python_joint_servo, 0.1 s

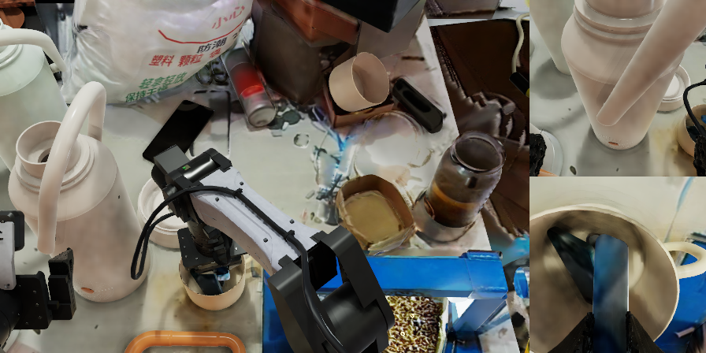R joints 38 111 90 -70 3 24, 287 26 87, 2 -5 -100, 24 -97 5, 21. L joints 43 39 66 -66 34 25, 190 236 307, 85 2 -53, 2 -100 -1, 94. Camera -95 -45 886, 57 0 -82, 0 -100 0
right.servo_j([0.668, 1.929, 1.576, -1.229, 0.053, 0.411])
right.gripper.move(0.021)
left.servo_j([0.747, 0.677, 1.149, -1.152, 0.596, 0.435])
left.gripper.move(0.094)

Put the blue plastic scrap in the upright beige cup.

right.servo_j([0.673, 1.915, 1.537, -1.161, 0.017, 0.399])
right.gripper.move(0.015)
